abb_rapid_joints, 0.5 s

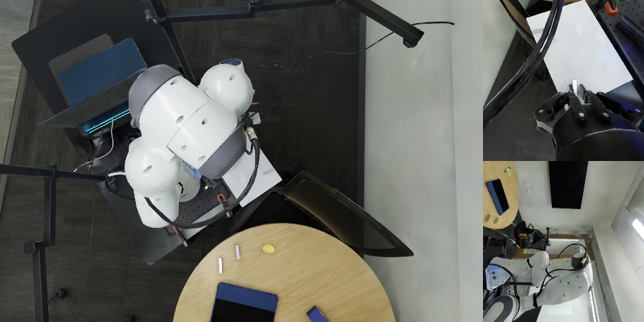R joints 68 21 36 -149 -48 133 -8, -38 310 21, 44 -22 -87, -41 -91 2, 21. Camera 162 189 1067, -10 6 -99, 57 82 -1
MoveAbsJ [68.5,20.6,36.2,-149.4,-48.3,132.9,-8.0], vmax, fine, tool0;
g_MoveTo 21.1;

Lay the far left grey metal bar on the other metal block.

MoveAbsJ [69.1,21.3,35.1,-149.1,-49.7,133.1,-6.0], vmax, fine, tool0;
g_MoveTo 21.3;
